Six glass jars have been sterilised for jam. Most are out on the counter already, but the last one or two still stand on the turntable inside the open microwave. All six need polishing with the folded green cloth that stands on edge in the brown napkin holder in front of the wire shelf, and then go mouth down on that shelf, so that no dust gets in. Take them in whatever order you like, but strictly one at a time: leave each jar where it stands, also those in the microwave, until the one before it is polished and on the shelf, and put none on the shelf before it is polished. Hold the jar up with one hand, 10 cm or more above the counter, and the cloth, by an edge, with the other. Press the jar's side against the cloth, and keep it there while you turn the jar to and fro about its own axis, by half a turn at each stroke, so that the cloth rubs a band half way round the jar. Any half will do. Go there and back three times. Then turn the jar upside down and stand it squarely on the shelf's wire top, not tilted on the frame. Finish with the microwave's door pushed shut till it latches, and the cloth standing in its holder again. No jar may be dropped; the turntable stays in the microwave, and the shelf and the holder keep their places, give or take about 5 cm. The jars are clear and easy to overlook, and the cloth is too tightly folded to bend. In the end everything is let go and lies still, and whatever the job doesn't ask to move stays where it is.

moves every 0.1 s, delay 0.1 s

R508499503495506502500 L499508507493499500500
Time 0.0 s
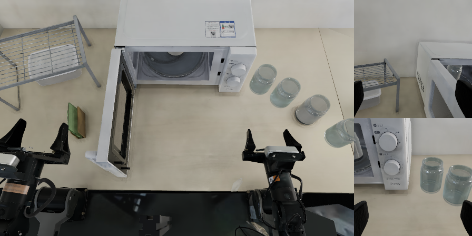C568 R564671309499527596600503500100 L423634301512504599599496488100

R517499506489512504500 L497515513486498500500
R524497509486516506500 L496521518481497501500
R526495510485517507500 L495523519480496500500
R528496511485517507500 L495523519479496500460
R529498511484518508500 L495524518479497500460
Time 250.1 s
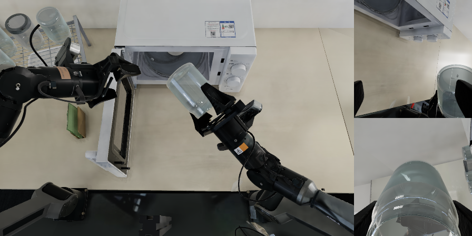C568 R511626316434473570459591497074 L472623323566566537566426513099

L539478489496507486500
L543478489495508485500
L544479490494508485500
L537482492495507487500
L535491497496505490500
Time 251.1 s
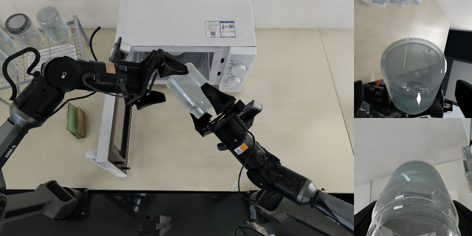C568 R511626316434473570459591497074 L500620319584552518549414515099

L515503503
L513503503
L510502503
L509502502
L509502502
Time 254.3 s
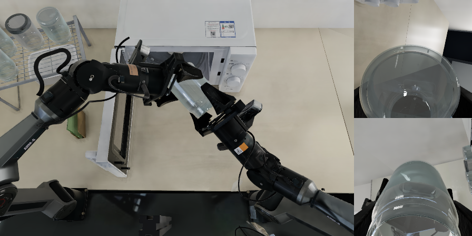C568 R511626316434473570459591497076 L509624321584550519548414515075

R500501500499500499521
R499505500
R498507501498499497500
R498508501498500497500
R499506501
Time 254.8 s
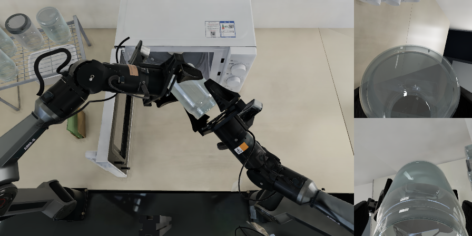C568 R511625316434472570458591497099 L509624321584551518549414515075

R510506490 L490496511
R520508480 L480492520501499500490
R515510485501501495500 L470492526504497503490
R506512496502503491500 L466493526507495506490
R500510502502504490500 L470495520507495506490
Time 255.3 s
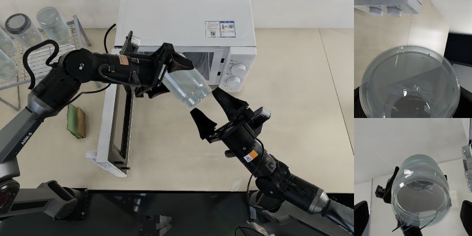C568 R515626312434473570461592498099 L503623327583552522550414514075

R496511507503505488500 L467496518508494508490
R493512511503505487500 L463495517509494508490
R491512513504505486500 L459493517510493509490
R493508509502503490500 L470492511508495506490
R494510510502503490500 L469493510508495507490
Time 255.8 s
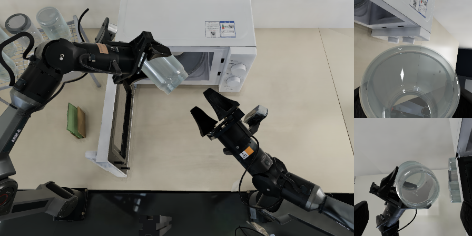C568 R513631314434481573477597505099 L489622337574558534558419511075

R493512513502504489500 L465494512508495508490
R492516515503505486500 L460494513509494509490
R494511511503504489500 L469494510507495507490
R496511512503504490500 L468494509507495507490
R495512514503505489500 L464495511508494508490
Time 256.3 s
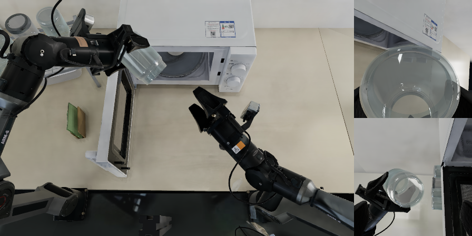C568 R511636318434490575494599508099 L476622343565561544565425509075

R494515516504505487500 L459495512509493510490
R497509512504504490500 L468495508507495508490
R497509512504504491500 L467497508506495508490
R496511514504505489500 L463498509506494509490
R496514517504506487500 L458497511508493511490
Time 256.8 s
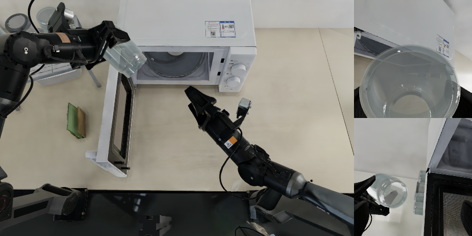C568 R508642323436498577511599511099 L463622348555564554572431508075

R498510513503505491500 L468497508506495508490
R498511512503504491500 L468499508506495508490
R497512513504504490500 L464501510506494509490
R496515516504505487500 L458503512506493511490
R498510513504504491500 L468501509505494509490
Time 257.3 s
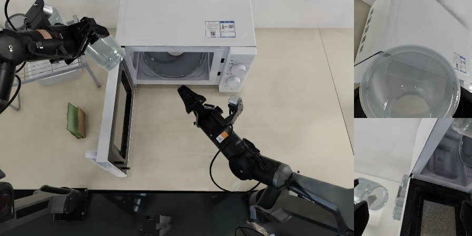C568 R506649328441506580528595513099 L449622353542566562579440510075

R499511513504504490500 L468503509505494509490
R498512515504504489500 L464505511506494509490
R498515517504505487500 L459508513506493511490
R499511514503505491500 L468504510505494509490
R500511514504505490500 L468505510505495509490
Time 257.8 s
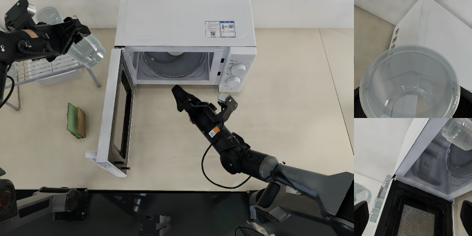C568 R504655333445513583544588515099 L436626357529568568585450514075

R499513515504505489500 L465508512505494510490
R498516516504504487500 L459511514505494511490
R499511512503503491500 L468508511504495508490
R499511513504504490500 L468510511503495509490
R500513515504505489500 L465513513503494510490
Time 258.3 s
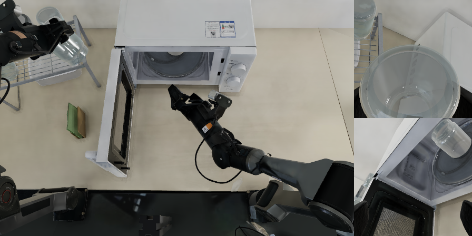C568 R503661337451519585558580516099 L423629361516567573590459517075

R500516518505505486500 L459516515503494511490
R500511513503504490500 L468512512503495509490
R500511513504504490500 L468512511503495509490
R500512515504504489500 L464513511503495510490
R500516517504505487500 L460515513503495512490
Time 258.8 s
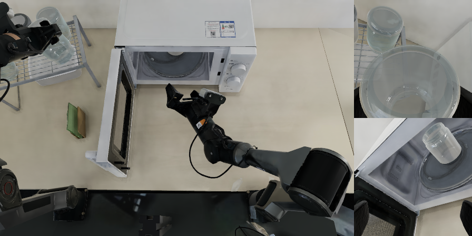C568 R502667342458523588571569516099 L411634366504566575593469522075

R501511512503504490500 L468512510502496509490
R502511513504504490500 L468512509502496510490
R501512514504504489500 L465513510503495510490
R500515517505505486500 L459516512503494512490
R501511513504504490500 L468512509503496510490
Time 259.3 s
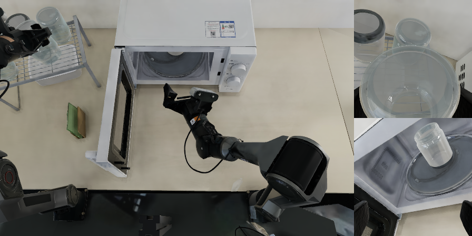C568 R501674347465526590582555516099 L398640370492564576594480527075

R502512514504504489500 L468513508503497510490
R501515516504505486500 L466514508503497512490
R501514517504505486500 L468513508503496511490
R502516519505506484500 L469517507503497512490
R502518521506506482500 L470518506503497513490
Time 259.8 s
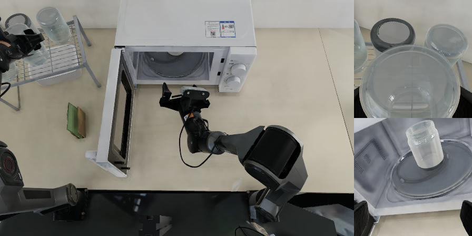C568 R500681353474529592591538514099 L385648373480561577595492531075

R503513516505505486500 L478512504503498510490
R503512517505505485500 L487514503503499506490
R503510518505505485500 L493515502502500503490
R503509517505505486500 L496515501502500502490
R505507516504505489500 L497514501
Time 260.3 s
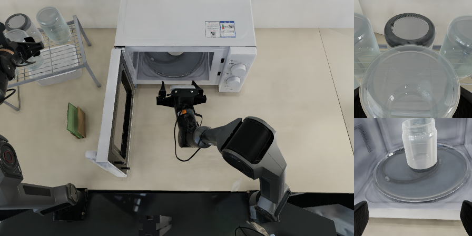C568 R499687360484528595598516512099 L379655375474558578595500531075

R505505515503504492500 L497511500
R505503514503504495500 L497508501
R505502512503503496500 L498506501
R504501511502503496500 L498506501
R504501510502503496500 L498506500
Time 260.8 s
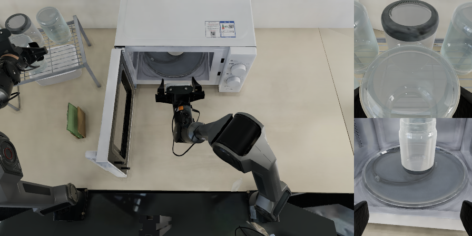C568 R499690364489527596599506510099 L379660375474558578595501531075

R504501510502503496500 L498506500
R504502508502502497500 L498504500
R505501506502502498500 L498503500
R505499504 L498503499
R504498503 L498503499
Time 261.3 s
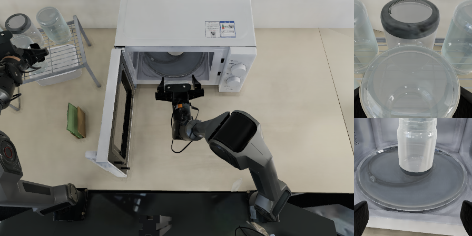C568 R499691367491527596600502509099 L379662375474556578595501531075

R503498502 L498503499
R503498502 L498503499
R503498502 L498503499
R502499501 L499503499
L500502499
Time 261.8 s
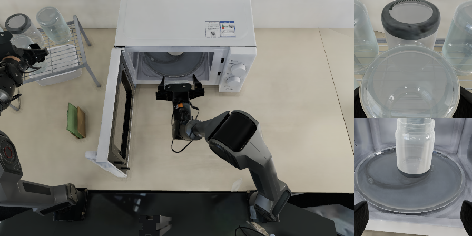C568 R500690367492525596600501508099 L379662375473555579595501532075

L500502499
L500502499
L500502499
L500502499
L500502499
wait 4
R499499515 L500501499500500500515
R497498530 L500501499500500500515
R496498539501500500500 L500501499500500500512
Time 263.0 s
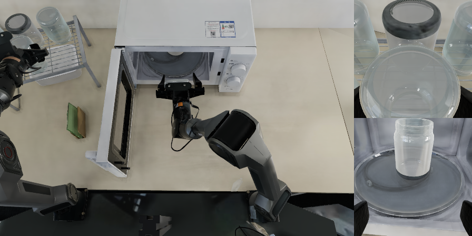C568 R500690370493524597600501506099 L379662375473555579595501532082

R494500541 L505492490
R493501541 L509483480
R494501529 L508483481
R494501528 L510479476
R494502529 L512478471
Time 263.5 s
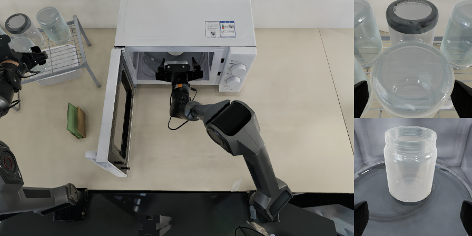C568 R500689386495523597600502505099 L380659370473555579595501532089

R493502532500498499500 L515484464494501498500
R494501532 L517490461489501497500
R495501528 L520506462484502496460
R495501524499497499500 L523517465482503495460
R495501518499497499500 L520518473485503496467
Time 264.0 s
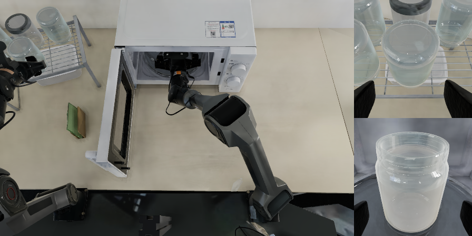C568 R499690399495523597600502505099 L385655356475565572595502531064

R495501516 L523522475484504495486
R495501516 L524524475484504495495
R495501514 L523522477485504495500
R496501514 L524523476484504495500
R497501514 L525525475484504495500
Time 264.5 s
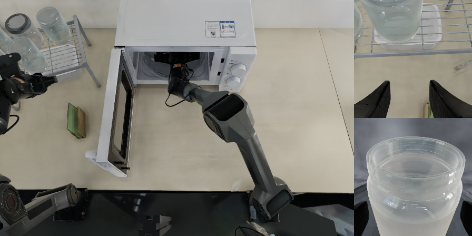C568 R498690406493522597600502506099 L394665346483581557597502526041

R497500513 L524523477485504496500
R498501508 L524524475484504496500
R499501503 L523523476484504496500
R498501500 L522522477485503496500
L516517483488502497500
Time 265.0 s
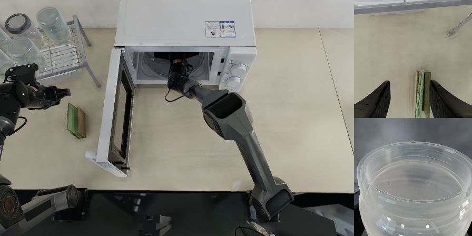C568 R497690410493522597600501507099 L402674337491591540598501520041

R499501500499499500492 L513515485490502498500
R498501500499499500492 L512513486491502498500
R499501500499500500495 L512513487491502498500
L510512488491502498500
L509510490492501498500
